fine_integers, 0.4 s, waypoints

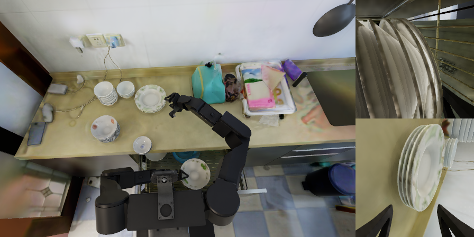R 589 -19 87, 45 73 -52, 27 45 85, 59. L 191 -89 -247, -7 -86 -50, 5 50 -87, 71. Camera -11 -49 1021, 46 -2 -89, -7 -100 -1
58877,-1887,8732,6801,24348,13630,5865,19131,-8875,-24702,-1159,-26891,15507,7128

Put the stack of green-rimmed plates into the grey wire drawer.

59948,1222,5016,6894,24497,13651,5777,19219,-8679,-24817,-1011,-26975,15452,7081
